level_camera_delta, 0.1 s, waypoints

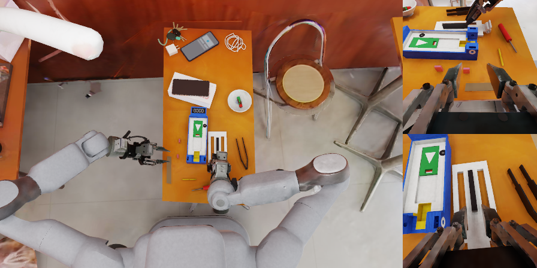R 65 1355 258, 0 80 59, 100 0 0, 25. L -138 1301 248, 81 59 -2, -2 0 -100, 39. Camera 1391, 0 97 25, 100 0 0

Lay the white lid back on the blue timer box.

R501511511500500501499 L499500499500500500501
